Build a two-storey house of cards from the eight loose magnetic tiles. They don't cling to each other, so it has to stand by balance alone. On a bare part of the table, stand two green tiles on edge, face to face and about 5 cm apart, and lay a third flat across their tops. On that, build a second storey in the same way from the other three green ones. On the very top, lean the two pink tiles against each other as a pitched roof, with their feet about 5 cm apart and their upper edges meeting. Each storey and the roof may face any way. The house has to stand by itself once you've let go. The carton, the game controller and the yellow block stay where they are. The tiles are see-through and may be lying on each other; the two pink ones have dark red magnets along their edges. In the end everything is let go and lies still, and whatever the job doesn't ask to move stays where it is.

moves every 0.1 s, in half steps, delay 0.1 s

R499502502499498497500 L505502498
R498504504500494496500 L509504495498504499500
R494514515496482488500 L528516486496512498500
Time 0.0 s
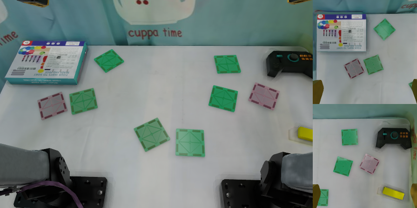C558 R573560341500588547600501497093 L436559344503589546600499496093

R487522525496468479500 L549526475494518500500
R479534539493454469500 L575540460490530498500
R480542548494446463500 L588538450494536500500
R482546553493442460500 L590542446495540502500
R485548557492440458500 L591548449496542505500
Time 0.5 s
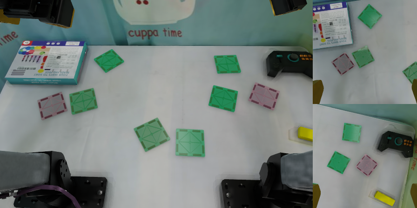C558 R569566345501591542597490521093 L448568338511592537598497480093

R487554557490440457500 L588558455497542507500
R485560557487440458500 L585568457497542507500
R485570557485440459500 L584576459494544510500
R485576557485440459500 L583582463493544512500
R483586556480440459500 L584594464487546516500
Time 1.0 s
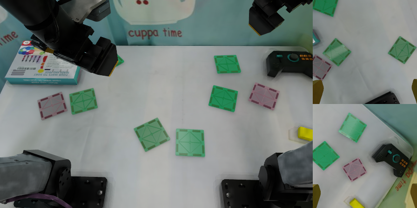C558 R564578354506594533579475556093 L467583326517596523585497447093

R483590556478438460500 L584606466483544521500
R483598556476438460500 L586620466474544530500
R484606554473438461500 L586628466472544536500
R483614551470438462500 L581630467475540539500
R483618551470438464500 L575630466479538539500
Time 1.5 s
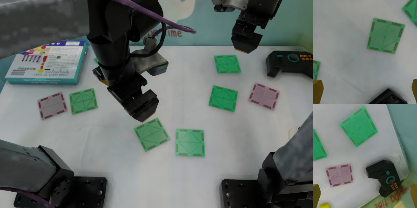C558 R559599364516597521546474585093 L486606317503600500561498421093

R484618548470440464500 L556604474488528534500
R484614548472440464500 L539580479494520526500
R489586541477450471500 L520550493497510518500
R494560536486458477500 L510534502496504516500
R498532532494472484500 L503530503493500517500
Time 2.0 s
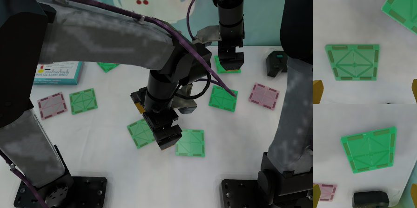C558 R555625371529595507508490599093 L496627312483598490546499411093

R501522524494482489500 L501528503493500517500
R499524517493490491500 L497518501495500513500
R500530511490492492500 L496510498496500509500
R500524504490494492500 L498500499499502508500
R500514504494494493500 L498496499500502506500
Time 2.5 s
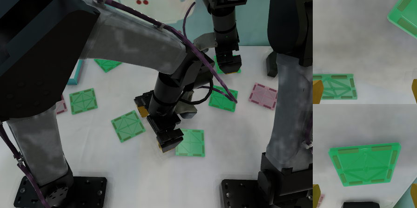C558 R555631373532595505501494600093 L496631312478597487546499411093

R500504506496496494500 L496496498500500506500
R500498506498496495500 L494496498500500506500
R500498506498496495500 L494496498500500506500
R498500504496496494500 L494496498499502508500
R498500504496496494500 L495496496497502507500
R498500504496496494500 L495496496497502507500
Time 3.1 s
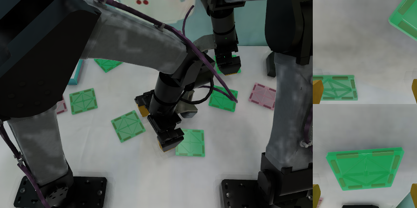C558 R555632374532595505501494600093 L497632313478597488546499411093

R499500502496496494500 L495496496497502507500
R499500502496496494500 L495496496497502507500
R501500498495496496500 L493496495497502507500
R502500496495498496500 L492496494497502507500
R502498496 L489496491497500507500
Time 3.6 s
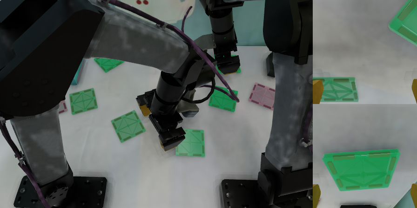C558 R554632374532594506500494600093 L498632313478597488546500411093

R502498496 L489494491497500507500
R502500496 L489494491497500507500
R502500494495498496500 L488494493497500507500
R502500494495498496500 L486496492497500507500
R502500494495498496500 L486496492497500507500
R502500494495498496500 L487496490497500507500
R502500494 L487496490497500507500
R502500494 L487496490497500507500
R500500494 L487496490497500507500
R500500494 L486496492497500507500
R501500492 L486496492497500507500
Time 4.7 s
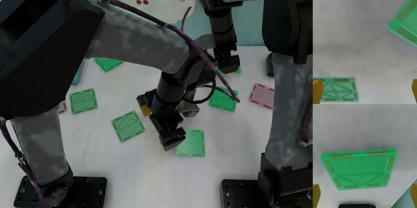C558 R554631375534594506499494600093 L498632313477597488546500411093

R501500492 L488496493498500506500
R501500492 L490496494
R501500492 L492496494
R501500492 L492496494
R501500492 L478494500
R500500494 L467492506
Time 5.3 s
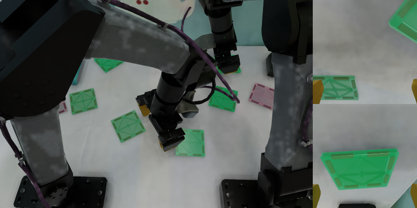C558 R555631375534594506499494600093 L497631313477597488546500411093

R502500496 L430486523503500499500
L394478536506500496500
L396476537508502497500
L429478535511506494500
L467498521505510498500
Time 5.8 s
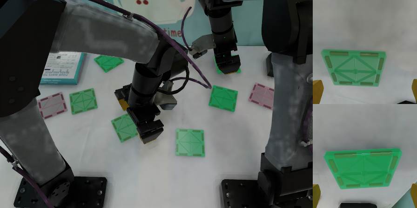C558 R555631374534594505499495600093 L482628319477597489550502414093

L482514508499510502500
L491516505497506501500
L491518505
L492516503
L494510504
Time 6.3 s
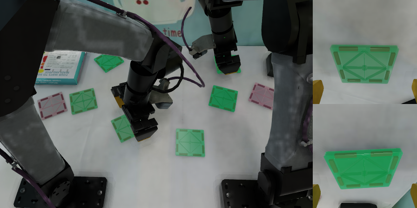C558 R555631374534594505499495600093 L481630319475596489547502412093

L494508504
L494508504
L494508504
L494508504
L494508504
L493508501
L494506498
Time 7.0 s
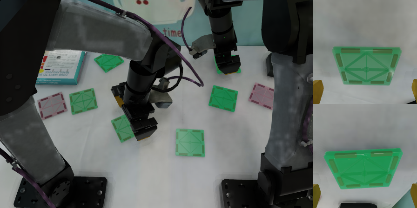C558 R555631374534594505499495600093 L481630320475596489547502412093

L496504498
hold
hold
R500508500497500501500 L496510498496500505500
R500516500496500500500 L496516498495500507500
R500516500 L496516498495500507500
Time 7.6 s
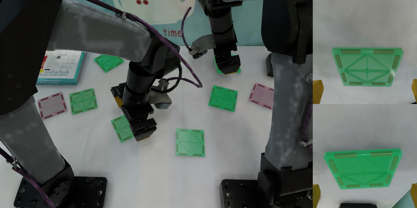C558 R555632374534594504499496600093 L480632319474596487546501411093

R499516497496500500500 L499514502496500505500
R499514497496500500500 L502512505496500505500
R498510499 L502510505
R500510500 L504508506497500503500
R499512497496500500500 L507506509
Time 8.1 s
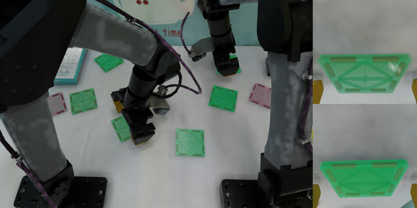C558 R555635374535594502499499600093 L479635318469594483546499411093

R498510499 L509504510500500500500
R499510497 L509502510
R499506497 L509500510
L509498510
L509498510
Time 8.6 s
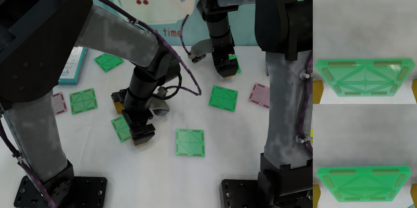C558 R555636374535594501499500600093 L479636318469593483546499411093

L509498510
L510498508
L510498508
L510498508
L508498508
L508498508
L507498505
L507498505
L507498505
L508498506
L507498505
L507498505
L507498505
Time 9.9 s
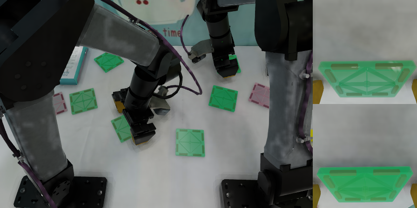C558 R555637374535594500499500600093 L479636319469593483546499411093

L507498505
L505498504
L505498504
L505498504
L505498504
L505498504
L505498504
L506498502
L504498502
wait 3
R501500498500500500460 L503500499497500501460
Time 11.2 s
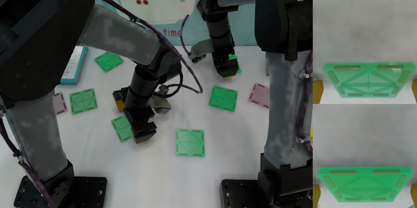C558 R555637374535594500499500600093 L480636320469594484546500411093

R501500498500500500460 L501500498497500501460
R501500498500500500460 L501500498497500501460
R501500498500500500460 L498498495497498501460
R501500498500500500460 L498498495497498501460
R501500498500500500460 L498498495497498501460
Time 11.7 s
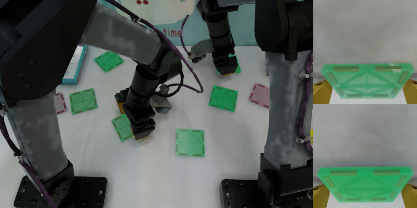C558 R555637374535594500499500600074 L480636320469594484546499411073

L498498495
L498498495
R501494498 L498492495501500498490
R501488498503500499490 L498486495503500497490
R499466497509500504490 L500466500510498487490
R498444495514502508490 L503446503518496477490
R486426481522504526490 L513434525520492456490
R474408478532508544490 L524434542518490440490
R458404472537510561490 L539452568515494428490
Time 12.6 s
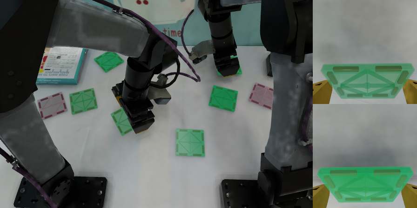C558 R554632368528596501500499600074 L481627325485598492551501414073

R449412477544512572490 L556466584513500421490
R437426480543510579490 L572468593517512418490
R428434485541508582490 L581460601523520414490
R421438497541506584490 L585454603529528415490
R417436507541504584490 L581456601533532416490
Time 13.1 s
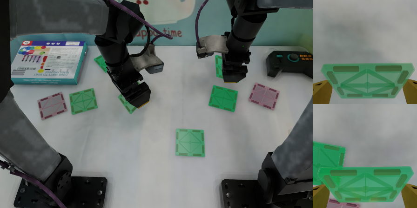C558 R546622356488598514510488599074 L485623340526597497550484415073

R415438517536500584490 L573460591536536420490
R413438522534496584490 L569456585539538421490
R411440532530492584490 L561452577544540421490
R410442534527490585490 L557448571548540422490
R406444543523486585490 L547446563551540424490
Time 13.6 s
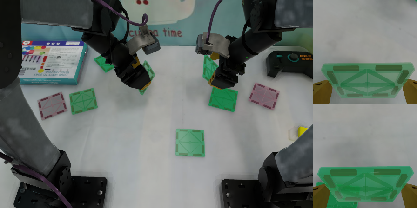C558 R534618353447582521516485598074 L491622354562579503530480407073

R407454546517482585490 L540446554555540425490
R409466547510476584490 L534446544557540426490
R414468546508474584490 L527450535559538427490
R426458547510476574490 L524456521552534437490
R438446550517478563490 L521462511545532445490
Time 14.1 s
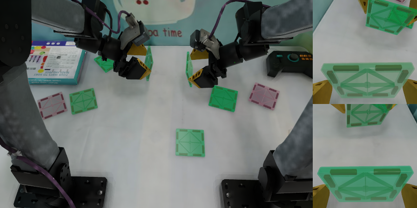C558 R521621357418556512512495599074 L493619362584554507511495401073

R450450542518484546490 L525476497530526458490
R456464532514486534490 L526492494519520469490
R463480521507488525490 L528500494511516479490
R467490523505490519490 L530506495507514483490
R474486522506492516490 L526502496506512485490
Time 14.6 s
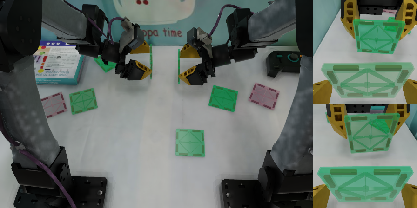C558 R514623360408540505505499600074 L495622363591540503502502400073

R478480521507494514490 L525492497508512486490
R483472521510496513490 L524478499511512485490
R485468520512496514490 L522474500513510484490
R486470518510496513490 L520474498511510485490
R486470518510496513490 L519478495508510486490
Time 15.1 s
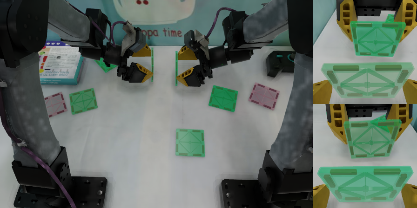C558 R513624360408539504504500600074 L495623364592540502501502400073

R486470518510496513490 L519478495508510486490
R486470518510496513490 L520478493508508486490
R486470518510496513490 L518478492508508486490
R489474515511498511490 L518478492506508485490
R494482510508500508490 L519480491505508487490
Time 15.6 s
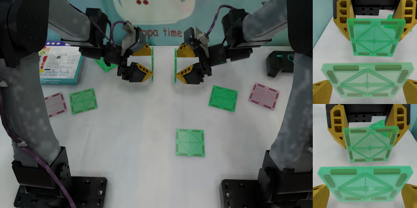C558 R512622362407537504503497600074 L495623364592540502501503400073

R496490505 L519480491505508487490
R497494501 L519480491505508487490
L519480491505508487490
L519480491505508487490
L516482492505508487490
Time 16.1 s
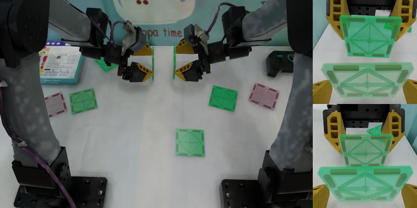C558 R511620363406534505503495600074 L497622364593538501499504400073

L509486495504504491490
R500500496 L503492497502502494490
R500500494 L502496496
R500500494 L500498496
R500500494 L500498496
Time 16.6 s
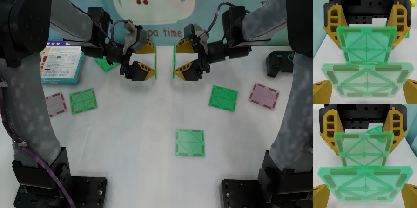C558 R511620363406534505503495600074 L498621364594535500498506400073

R500500494 L500500496
R500500494 L500500496
R500500494 L500500496
R500500494 L500500496
R502500494 L500500496
R502498496 L500500496
L500500496
L500500496
hold
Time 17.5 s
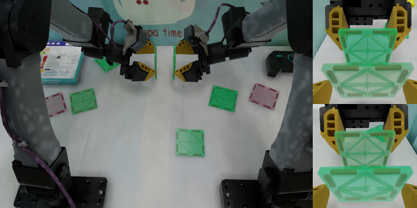C558 R511621363406534505503495600074 L498621364594534500497506400073

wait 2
R500506494496498498490 L499506497497502501490
R500514489494496500490 L500512496
R500516489494496500490 L500516496
R501522492492496499490 L500522496496502500490
R500528494490498498490 L500526496493502501490
R500528496490498498490 L500524496493502501490
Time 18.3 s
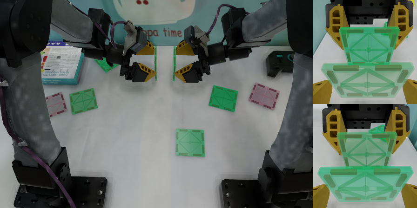C558 R511621362406534504502496600074 L498623363594534499497504400073

R500528500492498499490 L501520498
R500526504492500499490 L502518501
R499524508494500500490 L501516503497502501490
R500520511 L501514503
R499516513 L500510504
